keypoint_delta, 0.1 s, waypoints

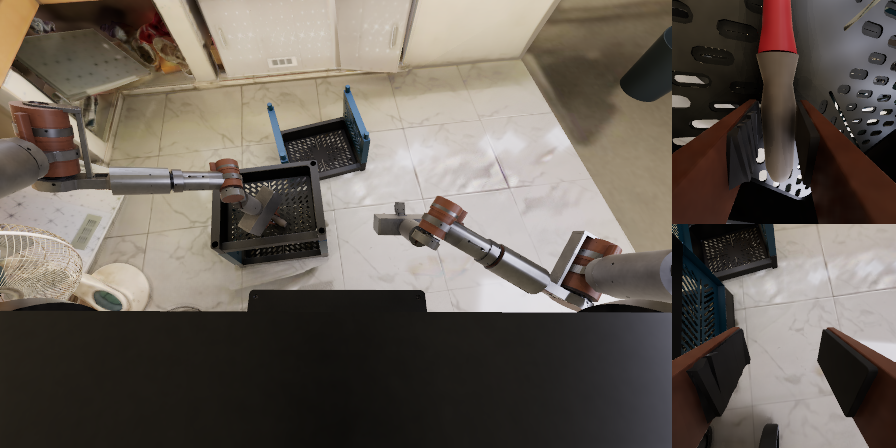R 173 760 323, -2 85 53, 100 3 0, 50. L -223 867 371, 12 97 21, 51 -24 83, 23. Base. Head 0 68. Camera 1112, 0 93 37, 100 0 0

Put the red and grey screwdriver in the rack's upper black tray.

R499500501506501498498499498 L499499500491506483515495521 E500498
